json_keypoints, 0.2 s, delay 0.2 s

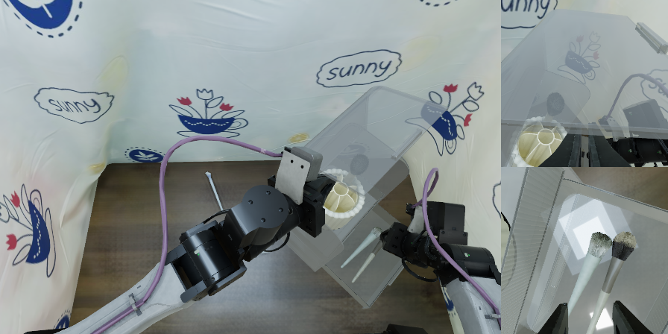R 239 -320 170, 39 9 -91, -40 -88 -25, 30. L 274 -105 451, 58 -79 -20, -67 -60 45, 5. Camera 60 40 938, 45 -3 -89, -3 -100 2
{"right": {"points": [191.9, -330.2, 280.2, 249.1, -298.0, 176.8, 229.4, -341.8, 164.1]}, "left": {"points": [204.8, -10.3, 474.2, 265.7, -112.8, 456.2, 282.2, -98.1, 445.1]}}

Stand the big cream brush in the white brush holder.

{"right": {"points": [211.3, -326.8, 270.6, 247.5, -305.4, 155.4, 217.1, -345.5, 149.5]}, "left": {"points": [204.7, -10.2, 474.2, 265.6, -112.7, 456.2, 282.1, -97.9, 445.1]}}
